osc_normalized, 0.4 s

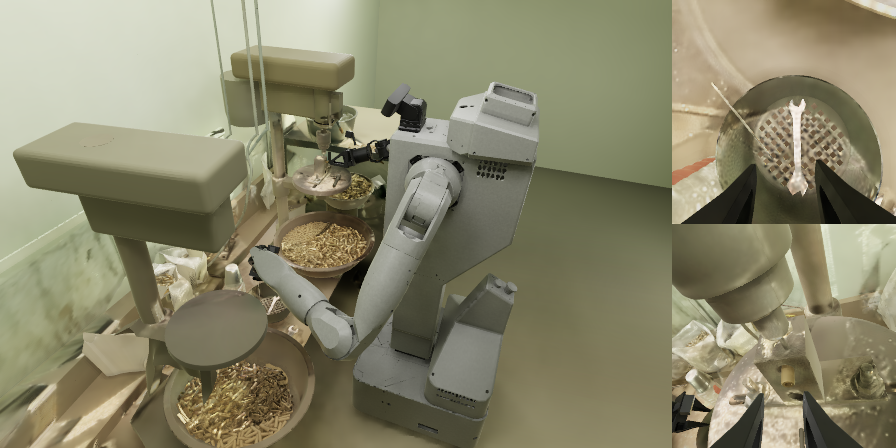R 443 -227 493, 92 24 -31, 13 -93 -35, 25. L 550 163 157, 18 -43 -89, -98 -15 -13, 38. Camera -145 1185 1240, 31 -76 -56, -93 -38 0

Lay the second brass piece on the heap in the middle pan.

[0.041, 0.007, -0.023, 0.000, 0.008, 0.004, 0.42, 0.000, 0.000, 0.000, 0.000, 0.000, 0.000, 0.16]
